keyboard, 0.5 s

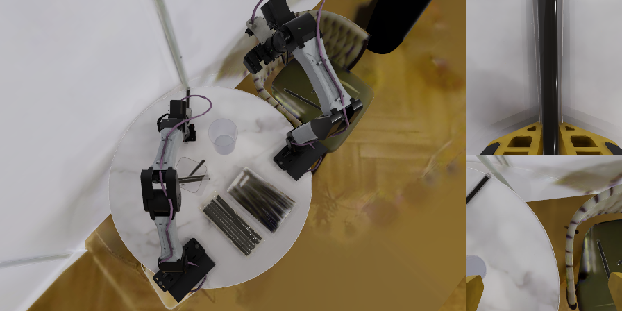R 90 804 537, -31 90 31, 73 2 69, 94. L -192 1099 367, 0 97 23, 100 0 -1, 10. Camera 1112, 0 97 25, 100 0 0

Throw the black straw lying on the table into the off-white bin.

L> r39 x6
